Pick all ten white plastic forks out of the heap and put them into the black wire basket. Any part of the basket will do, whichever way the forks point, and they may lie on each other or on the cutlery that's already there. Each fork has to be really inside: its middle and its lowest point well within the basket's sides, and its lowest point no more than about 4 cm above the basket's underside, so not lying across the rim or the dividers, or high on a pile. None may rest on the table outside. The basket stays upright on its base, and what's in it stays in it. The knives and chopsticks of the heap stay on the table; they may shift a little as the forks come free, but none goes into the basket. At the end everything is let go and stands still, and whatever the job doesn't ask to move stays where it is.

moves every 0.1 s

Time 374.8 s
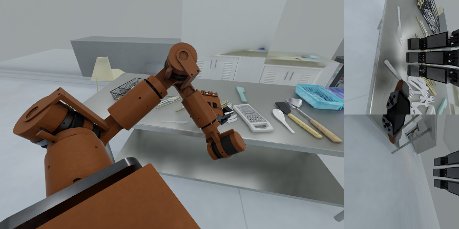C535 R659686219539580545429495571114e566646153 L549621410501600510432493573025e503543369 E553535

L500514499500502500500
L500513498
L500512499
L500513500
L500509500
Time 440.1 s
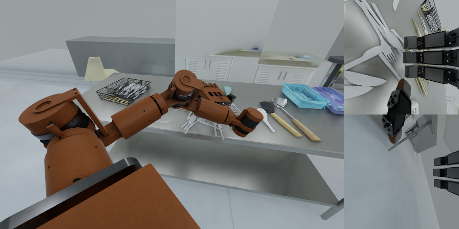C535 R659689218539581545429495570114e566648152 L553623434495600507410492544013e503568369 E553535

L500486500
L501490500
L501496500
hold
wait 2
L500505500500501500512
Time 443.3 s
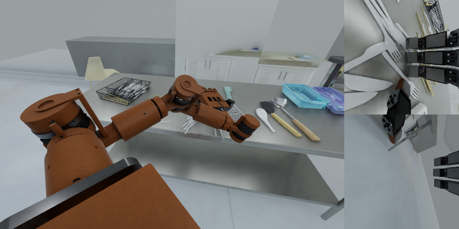C535 R659689218539581545429495570114e566648152 L554630434496600508412493546016e503573369 E553535

L500502500499500500495
hold
hold
L499500500
L499499500
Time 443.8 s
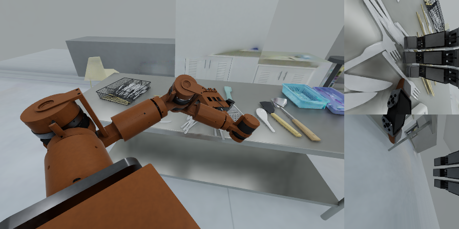C535 R659689218539581545429495570114e566648152 L553630434496600507412493546013e502573369 E553535

L499499500
L500499500
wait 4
L500499500
L500498500
L500497500
L500497500
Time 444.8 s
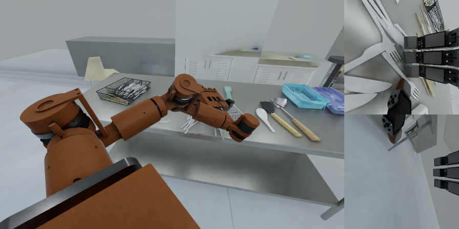C535 R659689218539581545429495570114e566648152 L553630434495600507412492547013e502572369 E553535

L500498500
L501498500
L502498500
L503497500
L503497500
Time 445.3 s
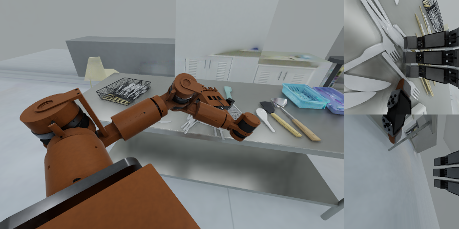C535 R659689218539581545429495570114e566648152 L553629434494600507412492546013e502571369 E553535

L503497500
L502495500
L501493500
L500490500
L500487500
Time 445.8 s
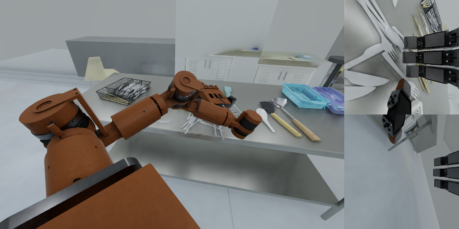C535 R659689218539581545429495570114e566648152 L554626434495600507412492547013e503569369 E553535

L500485500
L500485500
L500486500
L501488500
L501493500e502492498
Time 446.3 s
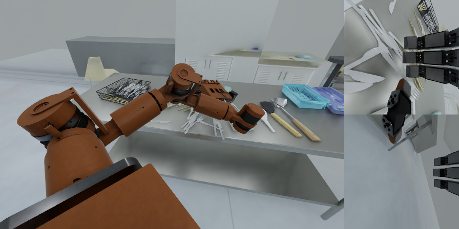C535 R659689218539581545429495570114e566648152 L554619434495600507412492546013e502564370 E553535

L500498500e502495497
hold
hold
hold
L497498506500499501500e498499502
L486492523499498503500e491494510
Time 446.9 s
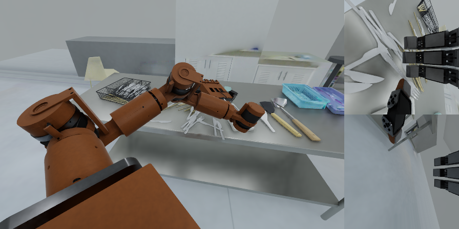C535 R659689218539581545429495570114e566648152 L553618436493600506412491546013e500562372 E553535

L471483545496496506500e480486520
L454476563494494509500e470481527
L438471575492492510500e460478531
L421468580489492510500e451477533
L405469581487492510500e440477533
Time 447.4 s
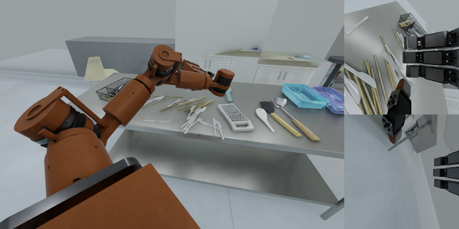C535 R659689218539581545429495570114e566648152 L526606468477597492410481538013e484553384 E553535

L394474575487493509500e436482529
L386479566486495508500e432485524
L382488556485496507500e430492519
L388496545486498506500e435499513
L395506534488500504500e439504508
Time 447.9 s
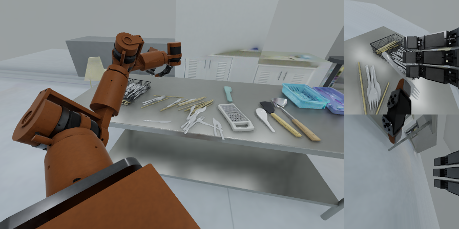C535 R659689218539581545429495570114e566648152 L461597503461584463411475537013e447547396 E553535

L408512524490501503500e446507504
L424515515491500502500e458509501
L447513509494501501500e471509500
L469509504497501500500e482506499
L489504501e494502500
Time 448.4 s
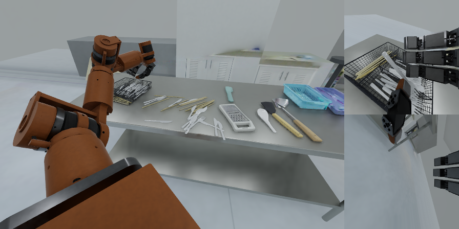C535 R659689218539581545429495570114e566648152 L430602509457578454412476541013e429550397 E553535

hold
hold
hold
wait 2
L500506500
L500513500
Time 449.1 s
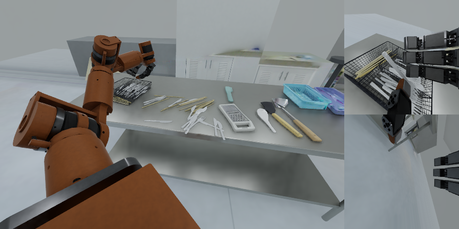C535 R659689218539581545429495570114e566648152 L431604509458578454412476541013e429551397 E553535

L500515500499499500500
L500514500
L500514500
L500512500
L500511500
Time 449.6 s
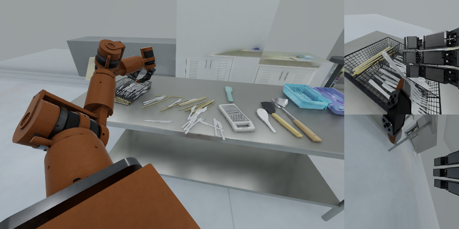C535 R659689218539581545429495570114e566648152 L431611509458577453412477541013e430554398 E553535

L500510500
L500507500
L500503500500499501513
L500500500500499501513
hold
